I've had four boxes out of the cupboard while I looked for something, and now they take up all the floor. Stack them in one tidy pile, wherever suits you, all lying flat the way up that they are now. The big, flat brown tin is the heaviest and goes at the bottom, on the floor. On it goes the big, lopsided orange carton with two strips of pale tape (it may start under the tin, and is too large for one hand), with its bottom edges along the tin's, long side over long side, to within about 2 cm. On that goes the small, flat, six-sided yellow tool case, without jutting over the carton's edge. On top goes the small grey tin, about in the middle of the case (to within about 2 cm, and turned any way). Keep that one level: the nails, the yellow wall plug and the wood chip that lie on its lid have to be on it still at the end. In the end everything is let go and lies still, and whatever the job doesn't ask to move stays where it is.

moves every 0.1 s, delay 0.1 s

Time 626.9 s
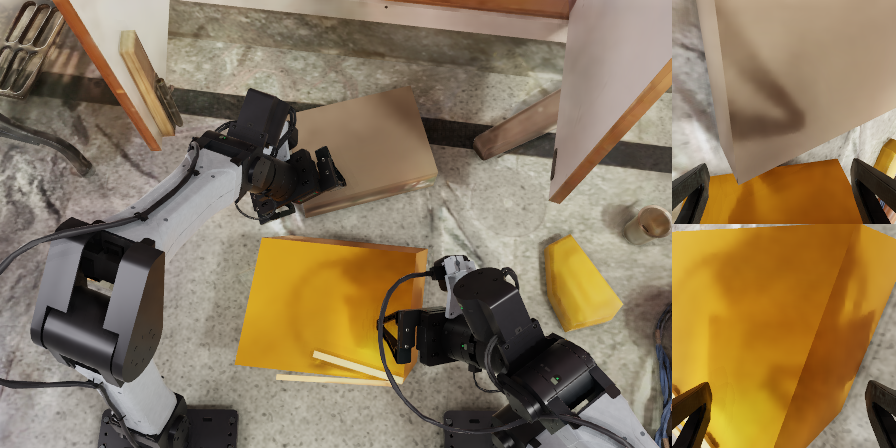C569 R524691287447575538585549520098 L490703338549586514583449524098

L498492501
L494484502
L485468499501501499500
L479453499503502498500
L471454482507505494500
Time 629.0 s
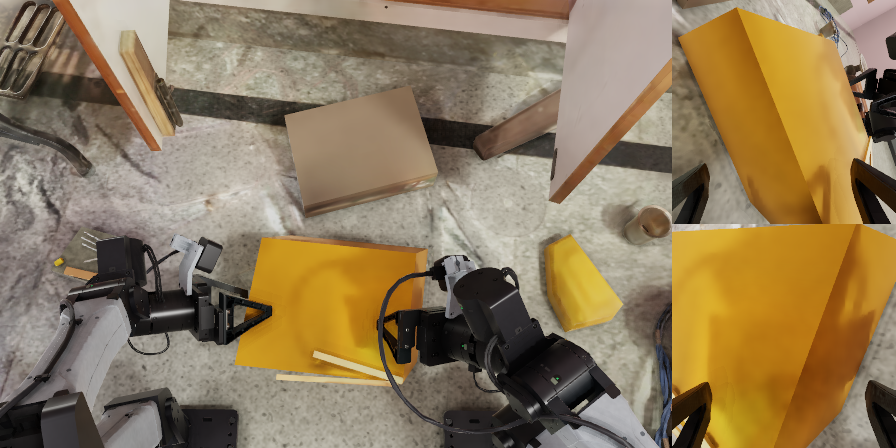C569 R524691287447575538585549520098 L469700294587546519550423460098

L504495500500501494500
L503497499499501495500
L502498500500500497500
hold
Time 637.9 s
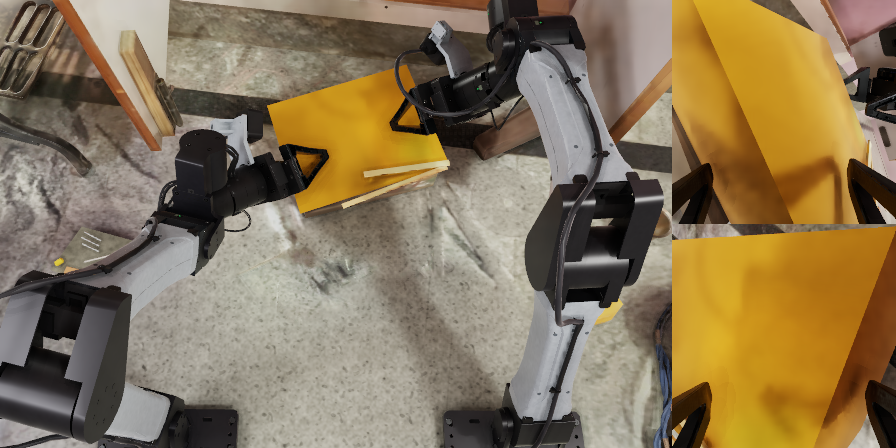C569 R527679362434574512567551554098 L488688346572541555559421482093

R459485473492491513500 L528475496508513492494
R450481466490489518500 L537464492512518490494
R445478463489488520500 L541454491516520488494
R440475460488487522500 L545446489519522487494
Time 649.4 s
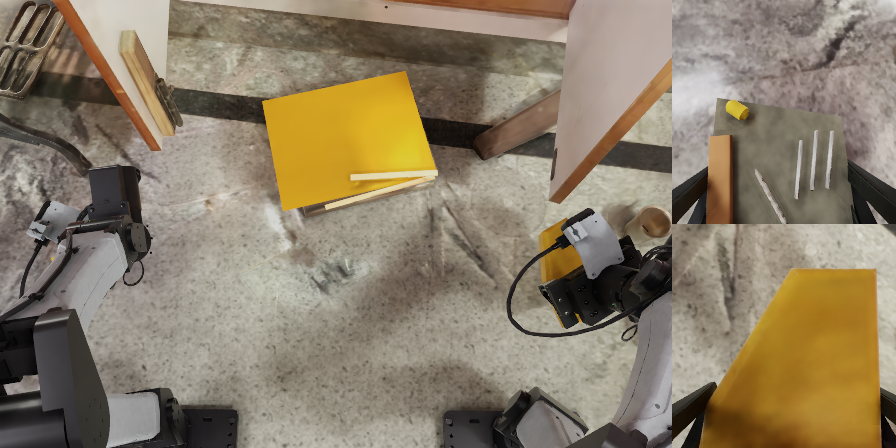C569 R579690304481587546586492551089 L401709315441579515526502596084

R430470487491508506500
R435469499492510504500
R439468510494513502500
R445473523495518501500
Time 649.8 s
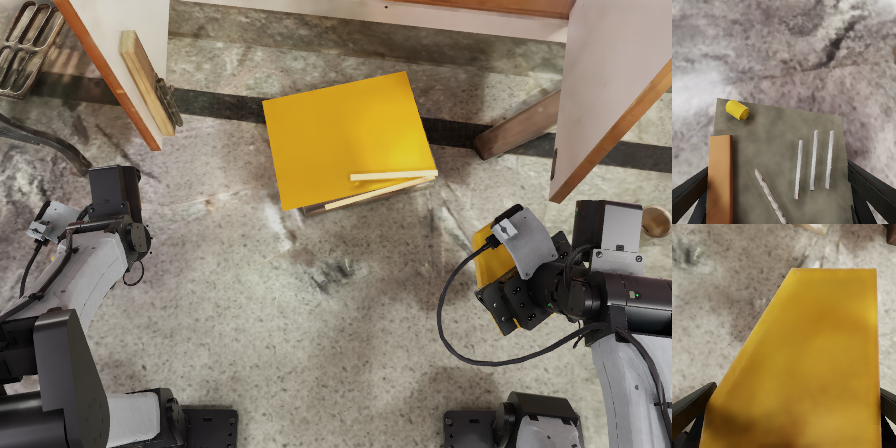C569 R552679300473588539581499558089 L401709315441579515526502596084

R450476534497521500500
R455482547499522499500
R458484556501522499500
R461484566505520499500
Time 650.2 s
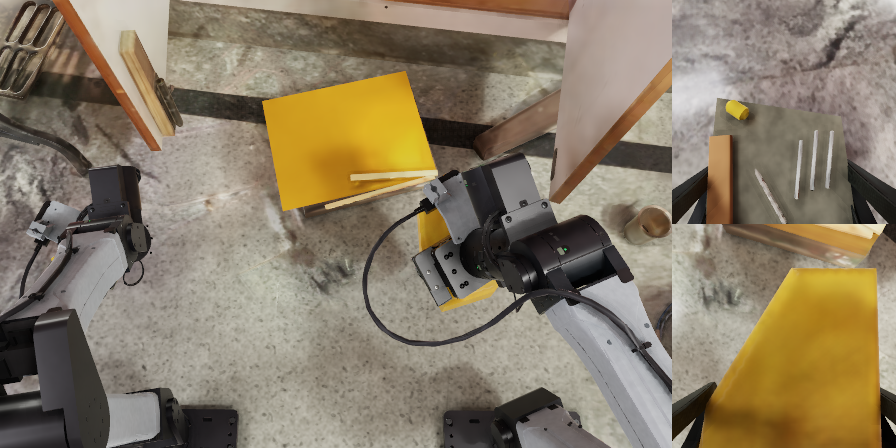C569 R535672306476591534585502553089 L401709315441579515526502596084

R461485572506518500500
R462490575507516500500
R462493575506514500500
R462495574506511499500
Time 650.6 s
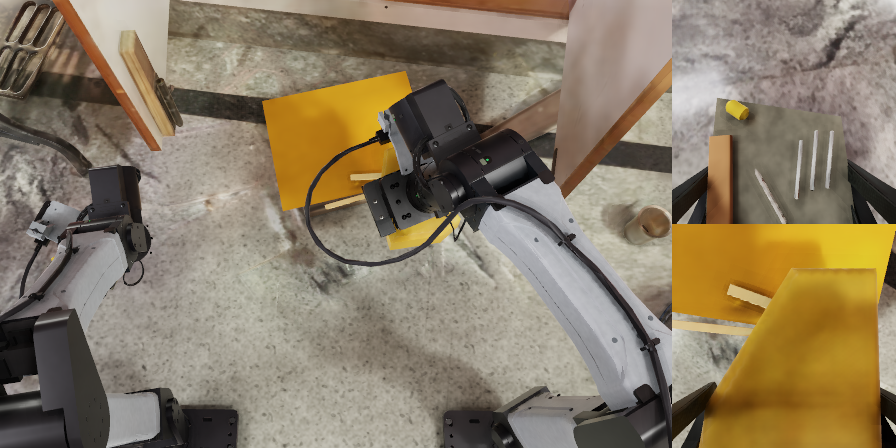C569 R520668328483592536592502539089 L401709315441579515526502596084

R461495573506510499500
R468506561504509499500
R474518550503508498500
R487528529501506497500
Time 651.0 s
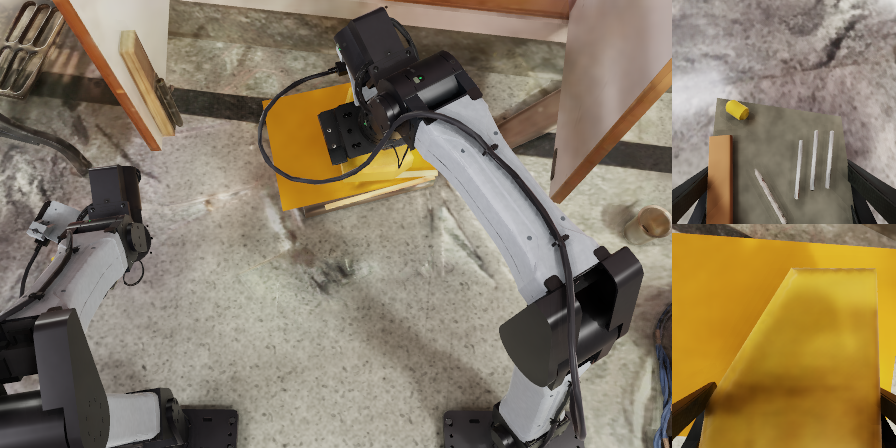C569 R507667350484590541595503532089 L401709315441579515526502596084

R495531518502505497500
R498524511503504498500 L507494500500503500500
R499520511504503498500 L513489500500506500500
R498511512506503499500 L525479501500512500500
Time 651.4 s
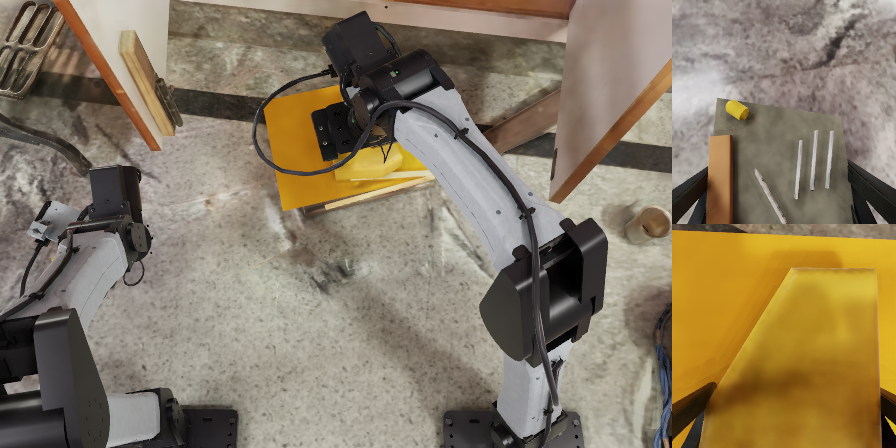C569 R506675353487592538596502530089 L402709315441579515527502596084

R499507511505503499500 L533468502501517500500
R500504509505503499514 L541461504502521500500
R500502508504503498509 L546460504501523500500
R501502507504503498507 L549464503499523500500
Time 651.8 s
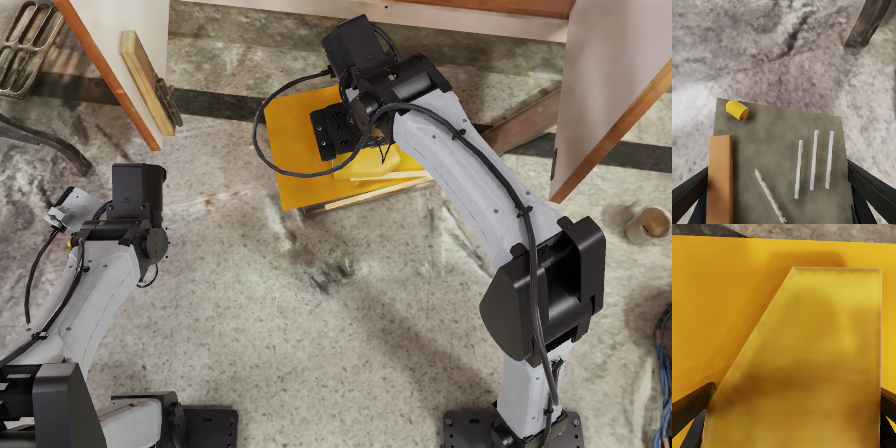C569 R505676354486591539596502529094 L412699318444578527544500590084

R501502506503502498500 L549467502497523500500
R502494502503502498500 L548468503497523499500
R503487498503502498500 L548469504497523499500
R505473491503502498500 L550469506498523499500
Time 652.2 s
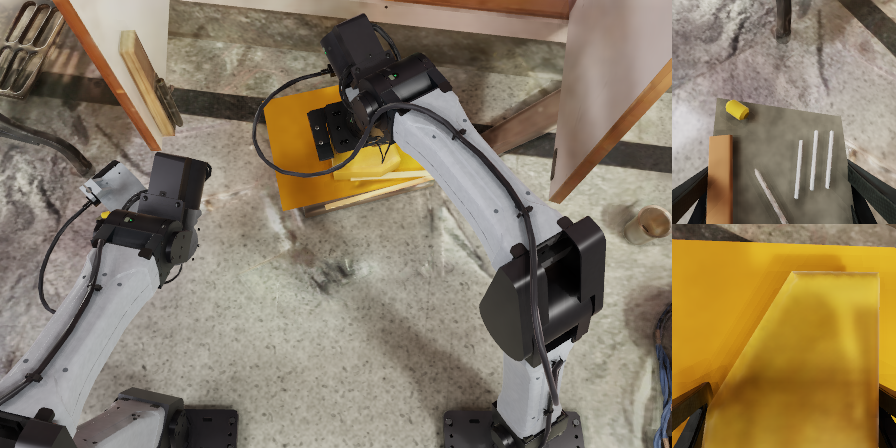C569 R505676354486591540596502529097 L428688321452578541566501575084

R507460485503502498500 L552471508498524499500
R518459474507499500500 L552473510498524499500
R529465463511496501500 L552477512497523499500
R543480453513493502500 L553480515496523499500
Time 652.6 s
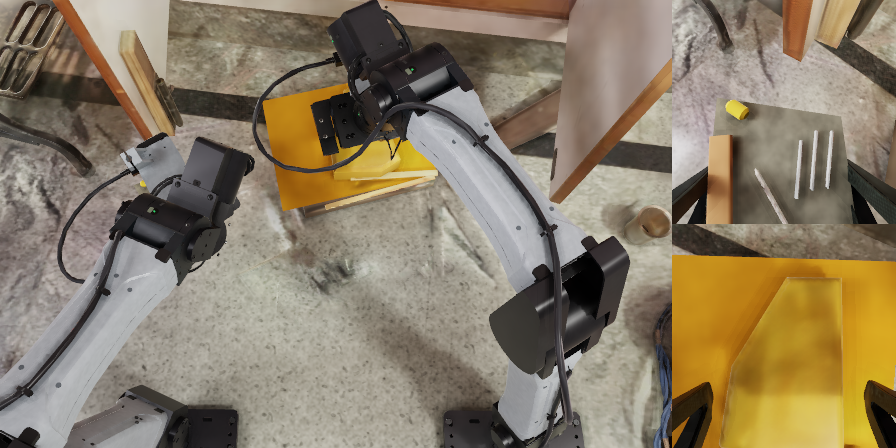C569 R507666351485589542596502529097 L442678325462577551580501559084

R546487457517490504500 L554481517496524499500
R547491465520488506500 L555481518497524499500
R543491469522486507500 L556482519498524499500
R536491472521485507500 L557483521498524498500
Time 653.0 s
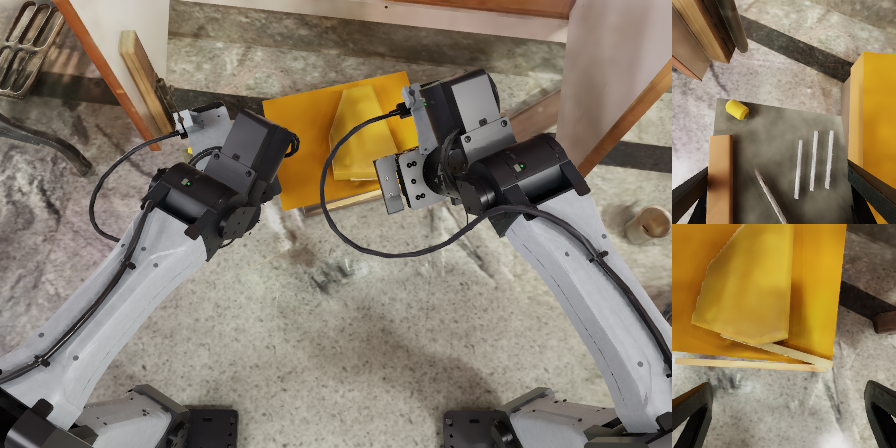C569 R524660331478583551593503536097 L458671332473578557592503540084

R532491473520484506500 L557483523498524498500
R521494480516485504500 L557483524498524498500
R514498486512487503500 L559483524499524498500
R502503496507489501500 L560484524499525497500
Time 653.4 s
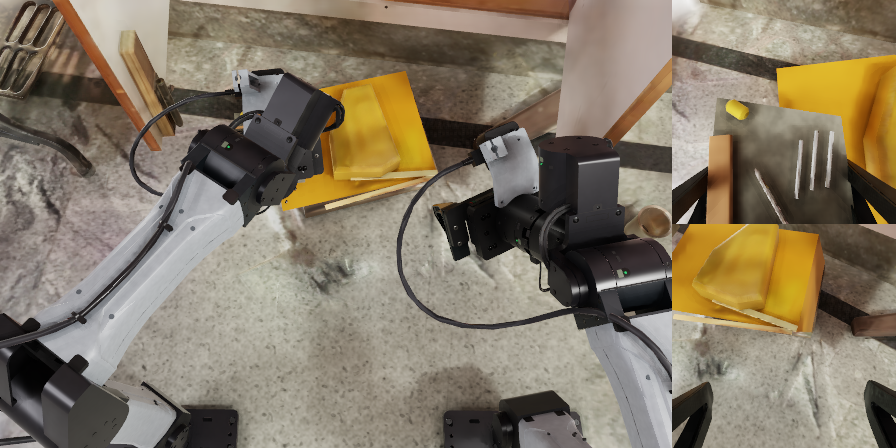C569 R541655319466569564589502545097 L476665342487579560599504516084

R496507502504492500500 L560484523499525497500
R495508505502495500500 L558484522499524497500
R496508506501497500500 L556484521499523497500
R498507506 L547487515499520497500
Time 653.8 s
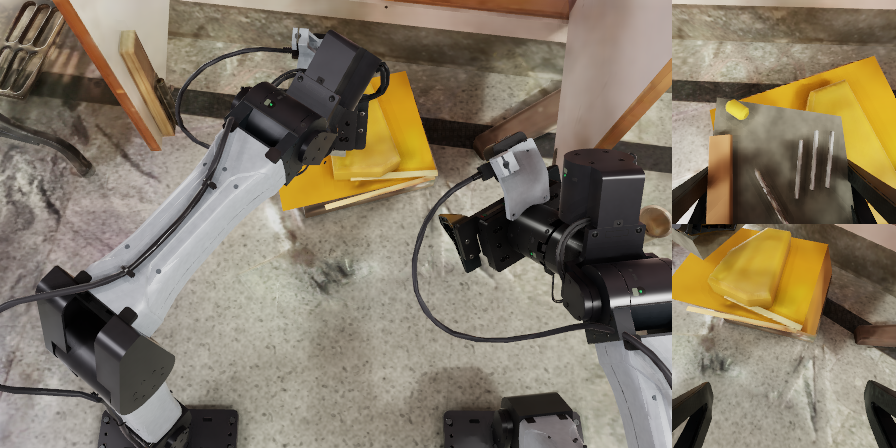C569 R541654317460566564586501551097 L492661352499579561600504496084

R498507507 L538490510499517497500
R499506506 L524494502498512497500
R500504505 L516495498499509497500
R500502503 L512495497499506496500
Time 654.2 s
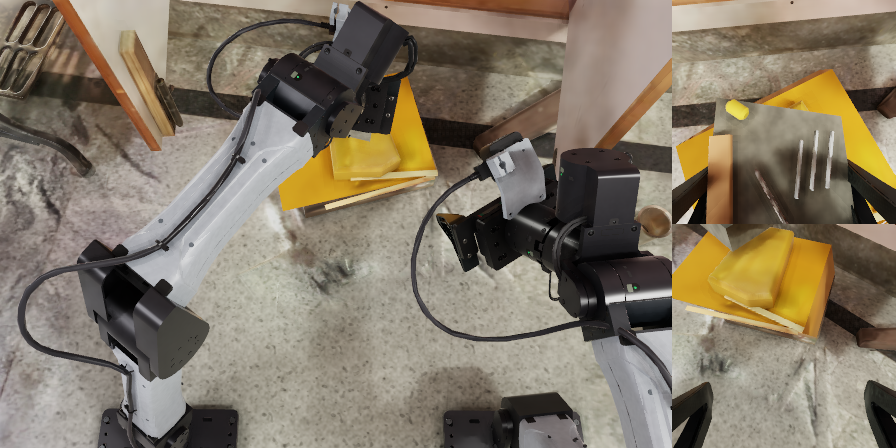C569 R541656318460565564585501552097 L500659356506580560598505483084

L511495497500505495500
L511494498500504495500
L512493499501504495500
L511493500501503495500
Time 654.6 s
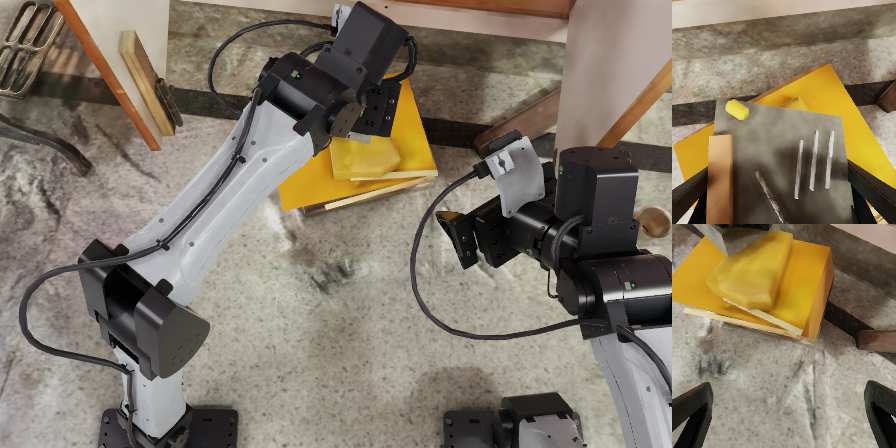C569 R540656319460565565585501553097 L501659356507581558598505481084

L508493501501503496500
L505494502502501497500
L503496502
L501497503
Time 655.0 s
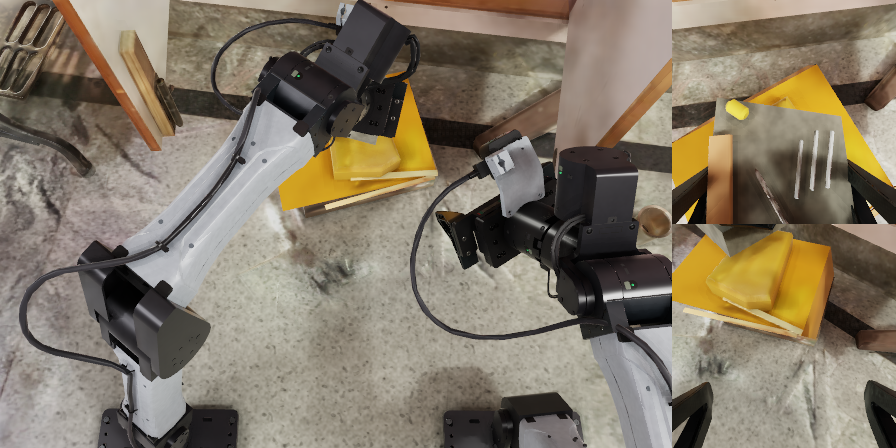C569 R540656319460565565585501553097 L503658355511581558598502478084

L500498502
hold
hold
hold
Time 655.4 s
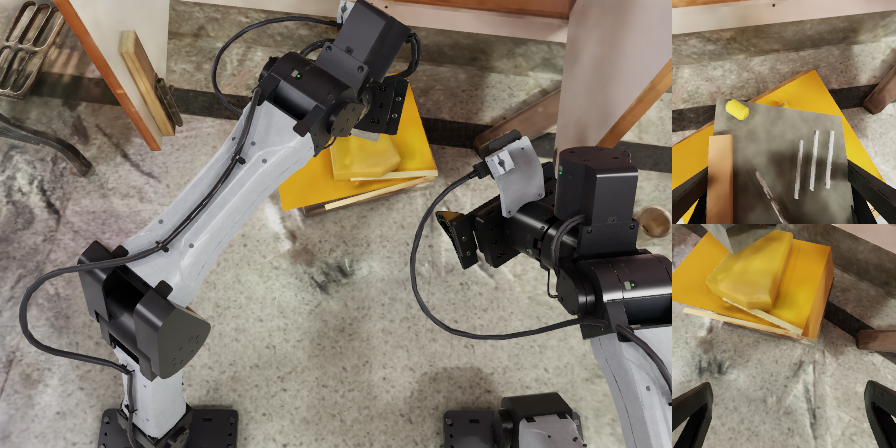C569 R540656319460565565585501553097 L504658356512580559598501478084

hold
hold
hold
hold
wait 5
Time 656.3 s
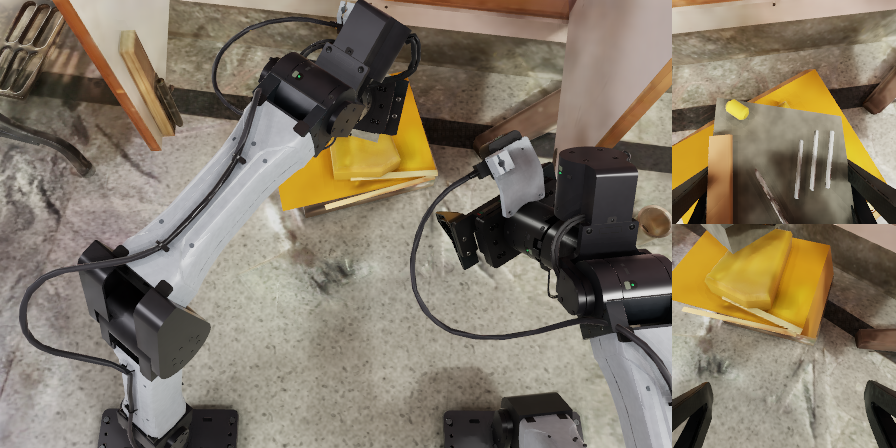C569 R541656319460565564585501552097 L503658356512580559598501478084

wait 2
L503503495
L507508491
L508517489
L508521490
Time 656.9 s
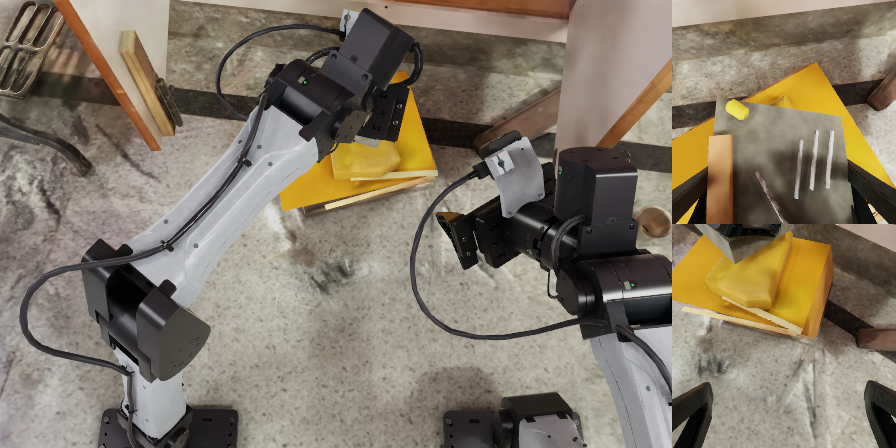C569 R541656318460565564585501552097 L504662354510581558598503478084

L504516496502499497500
L502510502503498496500
L502502505504498496500
L500505503502498497500
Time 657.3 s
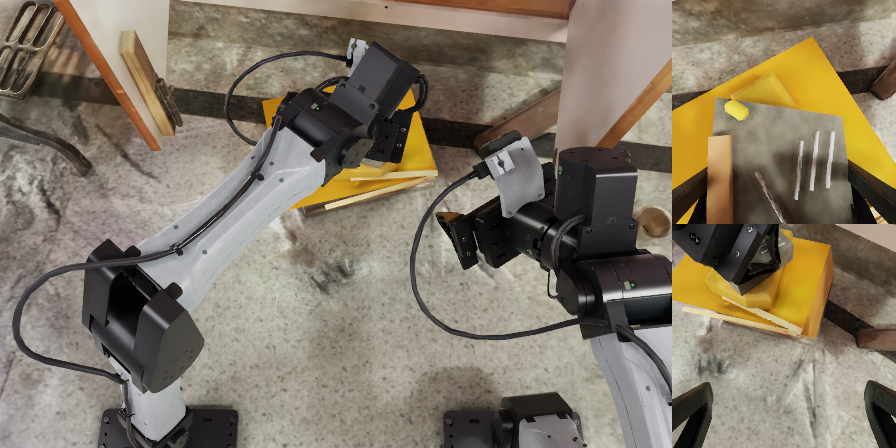C569 R541656318460565564585501552097 L506669352511581558598503478084

L499505501
L499505500
L499504500499499500515
L498502500498500500515
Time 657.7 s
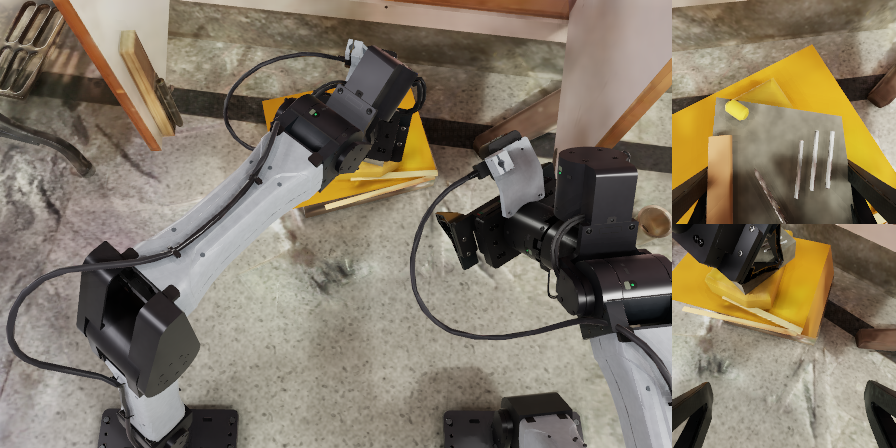C569 R541656318460565564585501552097 L506669353512579561598501479086

L498502498498500501510
L497505496496500502500
L496499489496500502500
L493492484496500502500
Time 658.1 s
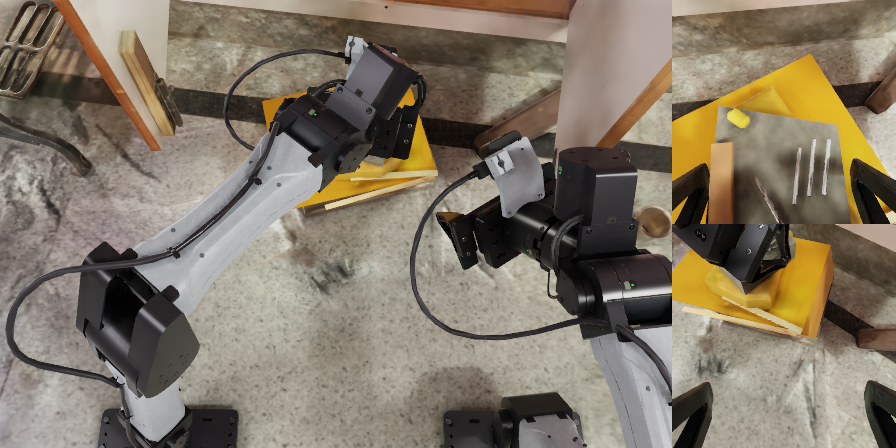C569 R541656318460565564585501552097 L506668354513577562598500480098

L491481474496500502500
L489473465495501503500
L488466463494500503500
L486465464493500504500
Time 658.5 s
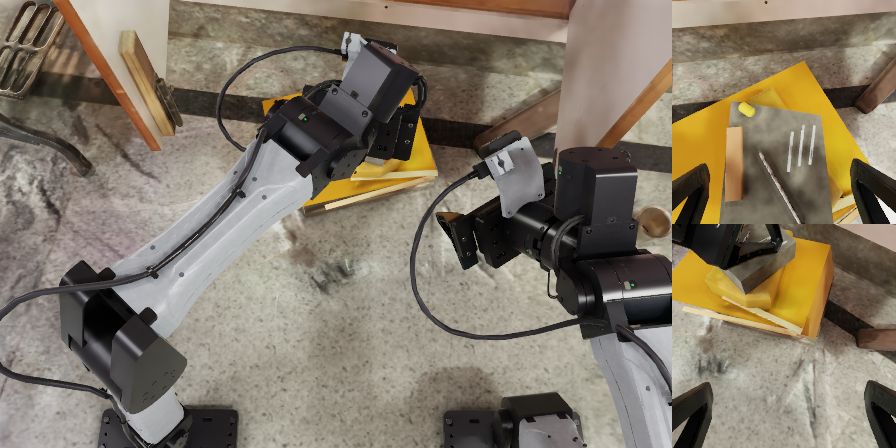C569 R541656318460565564585501552097 L506661350514575564598499480098

L486475473492499506500
L486487480490500507500
L488505485489500508500
L491519489489500509500
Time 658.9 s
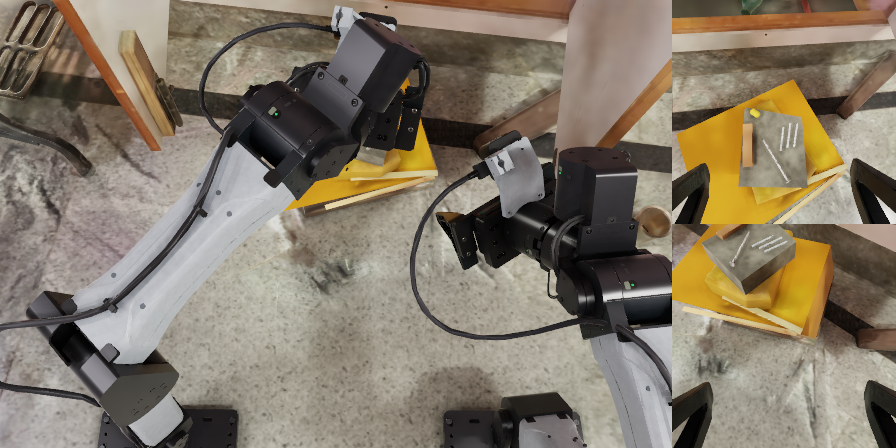C569 R541656318460565564585501552097 L505641344518572567598495479098

L494531491488500510500
L495531493489500509500
L497529495490500508500
L498528495490500508500
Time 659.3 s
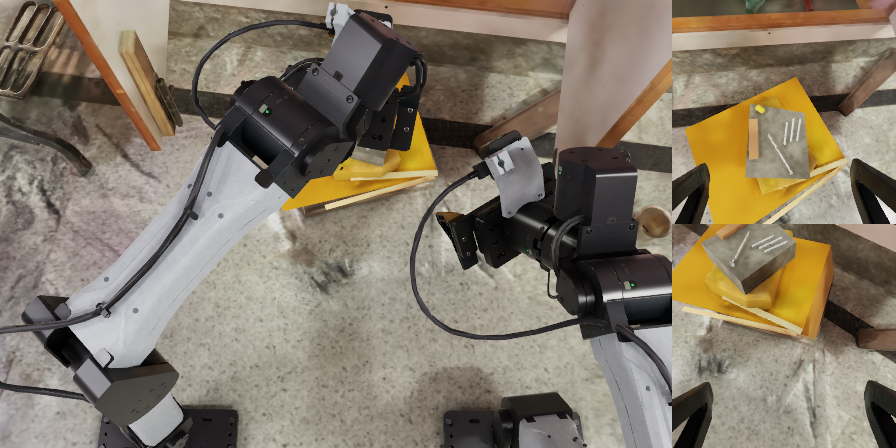C569 R541656318460565564585501552097 L504640342516573566598497480098

L498526496491501507500
L498518496493501505500
L498507496496501502500
L499501497
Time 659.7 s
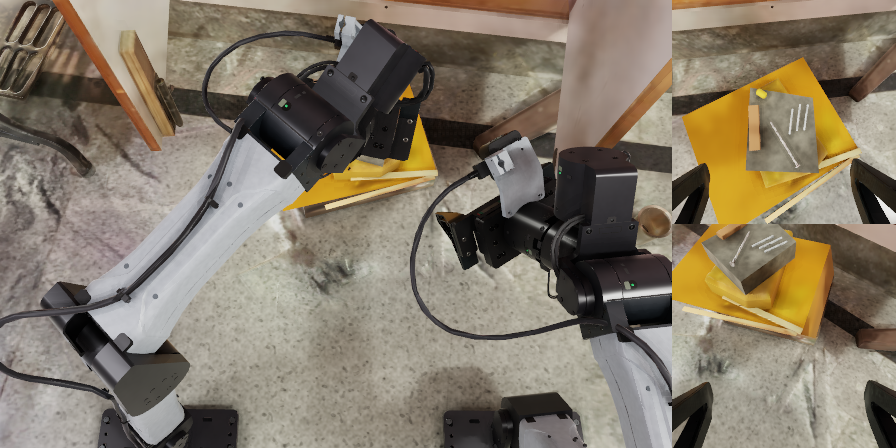C569 R541656318460565564585501552097 L503647342511579561598502480098

L501499498
L501498500
L501498500
L501498500
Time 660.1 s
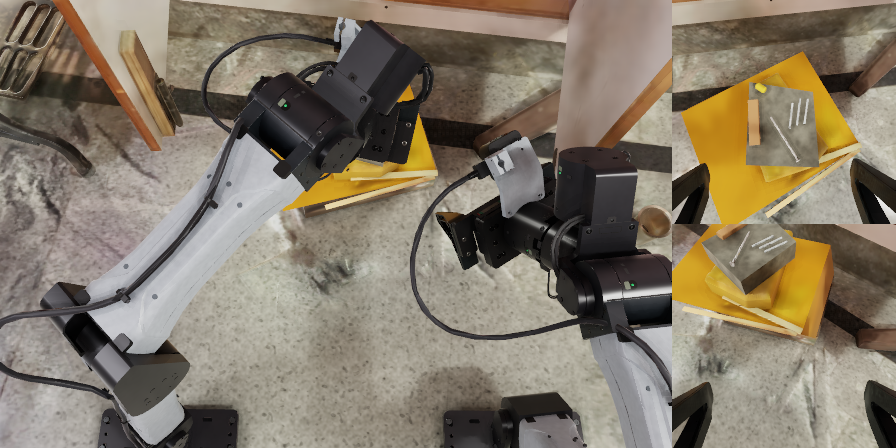C569 R541656318460565564585501552097 L503648341511580559598502480098

hold
hold
hold
hold
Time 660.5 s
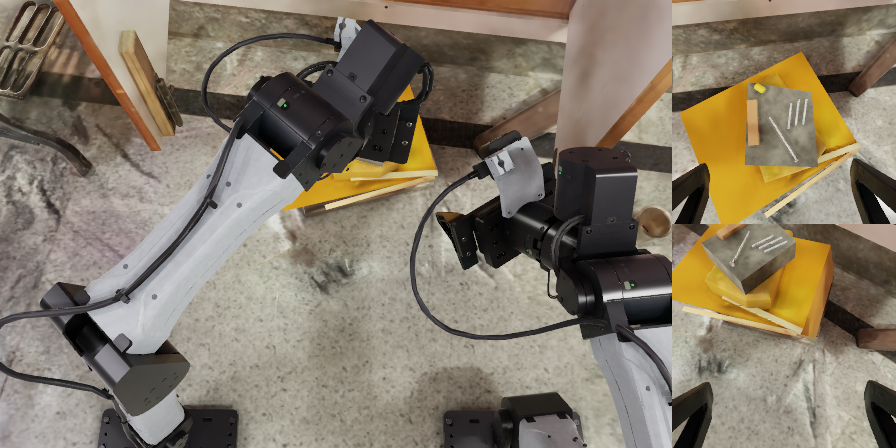C569 R541656318460565564585501552097 L503647341511580559598501479098

hold
hold
hold
hold
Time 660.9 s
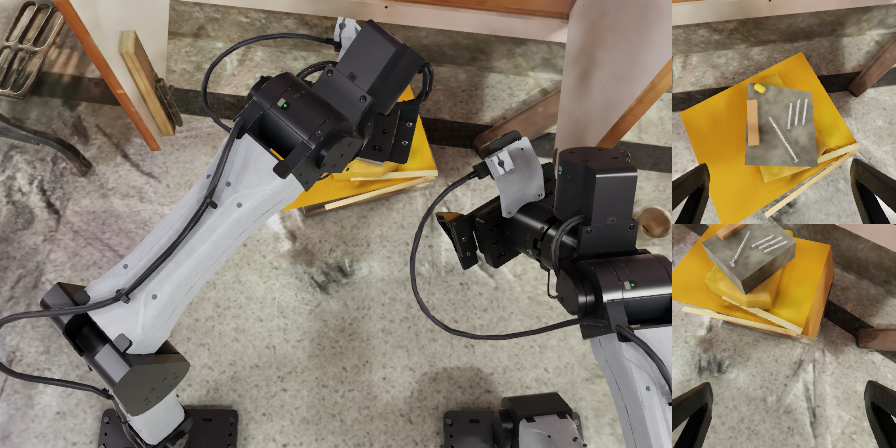C569 R541656318460565564585501552097 L503647341511580559598501479098

hold
hold
hold
hold
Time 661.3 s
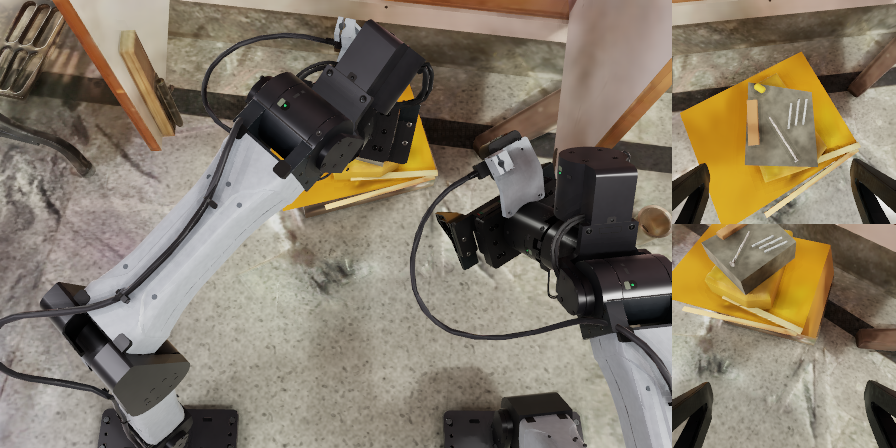C569 R541656318460565564585501552097 L503647341511580559598501479098

done
